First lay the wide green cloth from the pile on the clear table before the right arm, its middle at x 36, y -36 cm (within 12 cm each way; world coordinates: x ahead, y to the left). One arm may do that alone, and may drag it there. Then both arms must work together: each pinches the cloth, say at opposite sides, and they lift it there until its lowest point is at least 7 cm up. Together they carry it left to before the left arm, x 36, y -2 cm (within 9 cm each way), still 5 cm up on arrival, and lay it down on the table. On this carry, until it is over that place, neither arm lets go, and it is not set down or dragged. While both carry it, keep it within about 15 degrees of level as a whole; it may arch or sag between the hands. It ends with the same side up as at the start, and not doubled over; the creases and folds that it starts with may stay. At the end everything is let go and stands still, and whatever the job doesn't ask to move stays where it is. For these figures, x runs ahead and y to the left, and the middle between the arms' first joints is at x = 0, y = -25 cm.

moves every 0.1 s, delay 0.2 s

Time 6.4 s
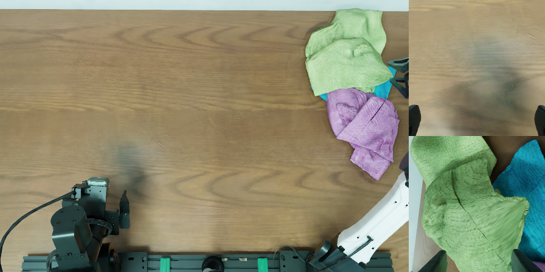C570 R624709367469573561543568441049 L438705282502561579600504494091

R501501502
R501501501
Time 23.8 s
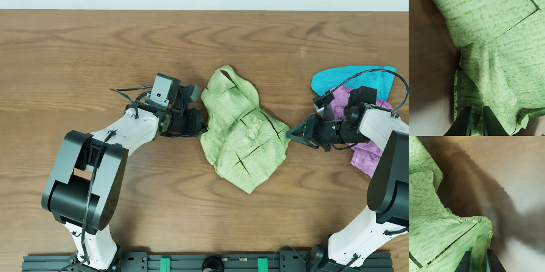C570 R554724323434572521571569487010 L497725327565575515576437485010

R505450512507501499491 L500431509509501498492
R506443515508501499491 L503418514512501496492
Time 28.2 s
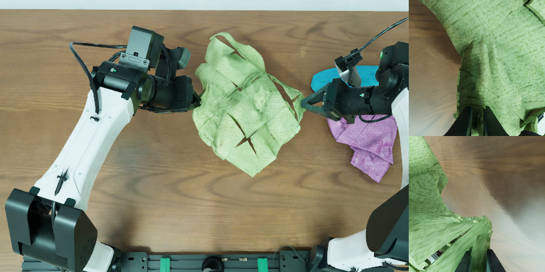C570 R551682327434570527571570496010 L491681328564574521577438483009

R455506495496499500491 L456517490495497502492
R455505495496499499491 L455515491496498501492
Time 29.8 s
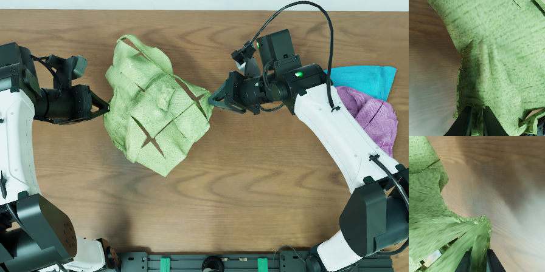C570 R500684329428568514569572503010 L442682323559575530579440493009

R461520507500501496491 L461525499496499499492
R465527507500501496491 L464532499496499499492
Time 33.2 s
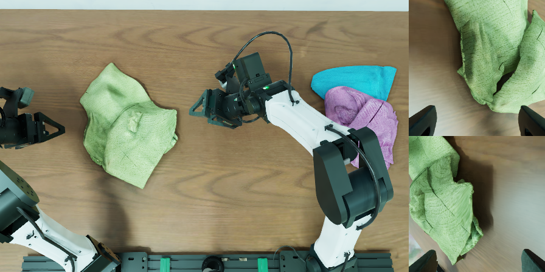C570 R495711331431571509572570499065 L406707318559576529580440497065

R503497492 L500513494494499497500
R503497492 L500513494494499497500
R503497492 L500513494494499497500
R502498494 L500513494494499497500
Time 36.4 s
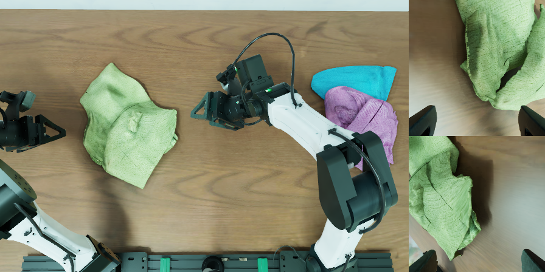C570 R496711329431572510572569501065 L406710316560576526578438501065

hold
hold
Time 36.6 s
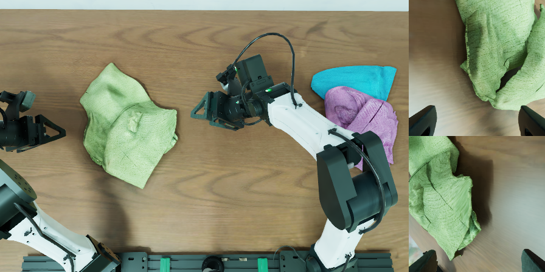C570 R496711329431572510572569501065 L406710316560576526578438501065

done
